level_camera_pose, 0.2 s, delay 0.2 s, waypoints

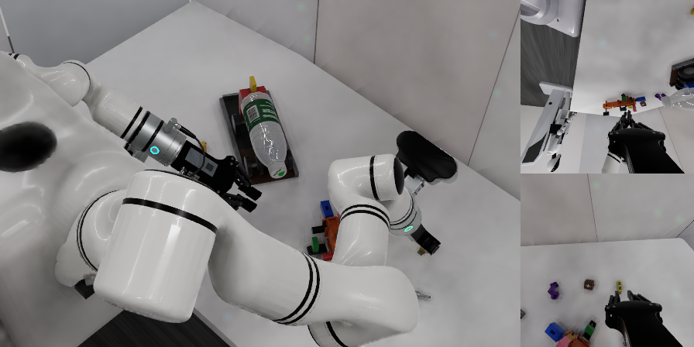R 263 961 696, 38 87 33, 66 0 -75, 28. L -14 875 712, 82 51 -26, 31 0 95, 13. Camera 1012, 0 75 66, 100 0 0
R566740424538587533566500425028 L496719428582551474531500595013

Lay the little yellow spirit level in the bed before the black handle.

R567744426538586533566500425023 L496719428582552474531499595013
